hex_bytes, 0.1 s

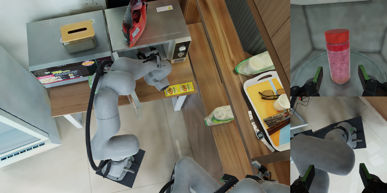R 367 1142 0, -31 94 15, 77 34 -54, 86. L -10 1461 883, -39 7 92, 92 -1 39, 70. Camera 1589, 0 94 34, 100 0 0

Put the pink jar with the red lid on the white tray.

8008008008008008000088078028628008008002DA
